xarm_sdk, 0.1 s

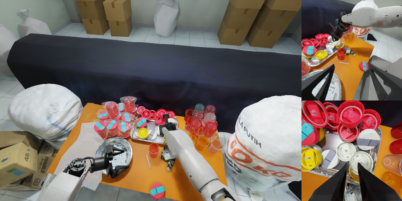R 640 -40 105, 48 3 -88, 8 -100 1, 28. L 387 196 263, 30 -87 -38, -90 -39 19, 89. Base. Camera 158 60 974, 66 1 -75, 0 -100 0
right.set_servo_cartesian([639.6, -39.7, 104.7, 179.6, -28.8, 4.5])
right.set_gripper_position(264)
left.set_servo_cartesian([386.8, 196.4, 263.0, 153.3, -64.8, -41.8])
left.set_gripper_position(841)
base.move(0.0, 0.0, 0.0)

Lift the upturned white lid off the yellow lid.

right.set_servo_cartesian([639.5, -39.7, 100.9, 179.6, -28.8, 4.6])
right.set_gripper_position(268)
left.set_servo_cartesian([386.8, 195.8, 260.3, 153.3, -64.8, -41.8])
base.move(-0.2, 0.0, 0.0)
